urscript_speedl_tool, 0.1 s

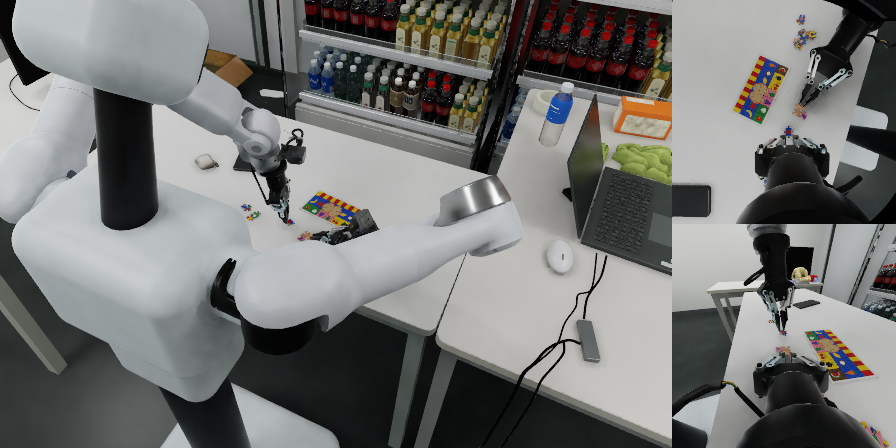R -60 969 909, -65 49 58, 66 0 75, 10. L -134 950 956, 10 100 1, -14 3 -99, 14. Camera 978, 0 71 70, 100 0 0

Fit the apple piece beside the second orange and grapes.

speedl(in_tool([0.000, 0.000, 0.000, 0.00, 0.00, 0.00]), a=5) # right
rq_move(227) # right
speedl(in_tool([0.041, 0.021, 0.001, 0.15, 0.04, -0.66]), a=5) # left
rq_move(221) # left
